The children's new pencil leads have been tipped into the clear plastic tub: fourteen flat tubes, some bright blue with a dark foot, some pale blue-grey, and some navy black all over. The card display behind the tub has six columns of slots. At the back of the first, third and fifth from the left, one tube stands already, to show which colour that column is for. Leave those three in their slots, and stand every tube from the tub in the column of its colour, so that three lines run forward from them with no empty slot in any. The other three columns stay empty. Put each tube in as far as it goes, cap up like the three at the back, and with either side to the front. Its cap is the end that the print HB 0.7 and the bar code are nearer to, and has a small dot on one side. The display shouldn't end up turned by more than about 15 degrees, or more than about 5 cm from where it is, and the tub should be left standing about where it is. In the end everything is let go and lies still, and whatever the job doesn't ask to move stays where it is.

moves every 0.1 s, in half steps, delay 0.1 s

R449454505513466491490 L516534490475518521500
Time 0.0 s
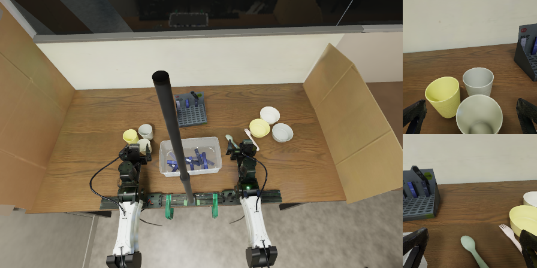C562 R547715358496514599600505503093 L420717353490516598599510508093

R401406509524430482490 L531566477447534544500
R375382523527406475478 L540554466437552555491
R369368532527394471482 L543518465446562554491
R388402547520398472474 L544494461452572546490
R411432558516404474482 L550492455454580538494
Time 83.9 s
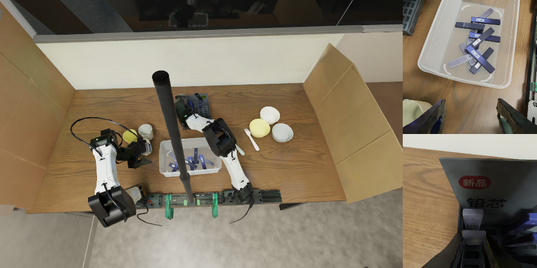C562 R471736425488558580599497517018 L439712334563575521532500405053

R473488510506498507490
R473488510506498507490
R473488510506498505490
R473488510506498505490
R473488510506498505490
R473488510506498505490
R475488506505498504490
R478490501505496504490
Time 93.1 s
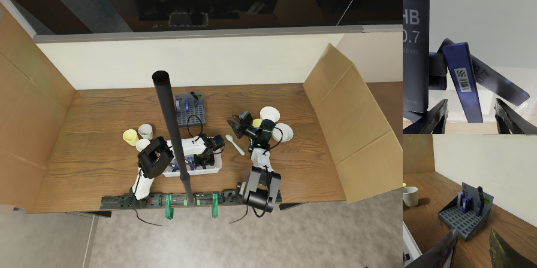C562 R534697379427510568567489574033 L503752338499600496599502512049

hold
hold
L501500498496502498495
L501500498498502499495
L500500500498502499492
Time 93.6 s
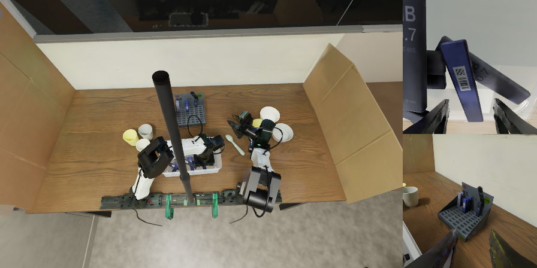C562 R534697379427510568567489574033 L503752337499600495599501510046

L499500502500500500492
L499500502500500500492
L498500504500498500492
L499500502500498500492
L499500502500498500492
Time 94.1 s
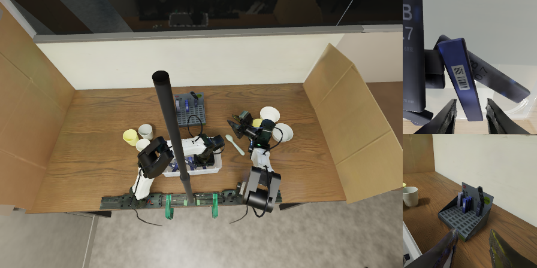C562 R534697379427510568567489574033 L503752337500600495600501509030

L499500502500500500492
L499500502500500500492
L499500502500500500492
L500500500500500500492
L500500500500500500492
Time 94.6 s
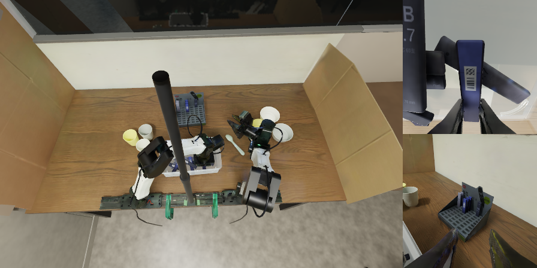C562 R534697379427510568567489574033 L503752337500600495600501510018

L500500500500500500495
L500500500500500500495
L500500500500500500506
hold
L504484502501500498500
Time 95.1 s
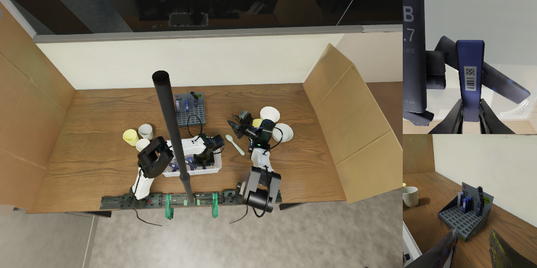C562 R534697379427510568567489574033 L503752337500600495600501510017

L508468502503500497500
L497448497498500504500
L489428490494500508500
L526402510497532483500
L560388528499564455500
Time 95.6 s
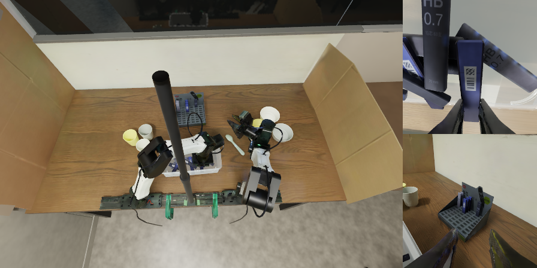C562 R534697379427510568567489574033 L500747335493599490599508508017

L549386542503586435500
L521388545509596429500
L497398540518600429500
L484414530526604430500
L477428516534604436500
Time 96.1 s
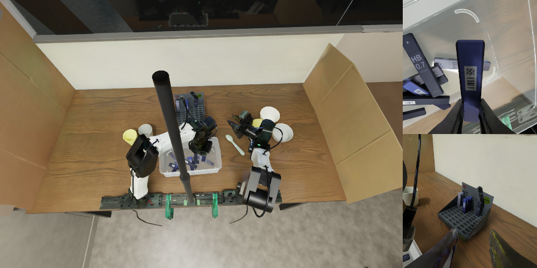C562 R534697379427510568567489574033 L503732346523597489589474464017

L476432513541602435500
R474502490499496497500 L475432511551600438500
R446504479500490496500 L474430508558596437500
R406502456505478494505 L472430503568592439500
R383502439508470493505 L471430500573590441500
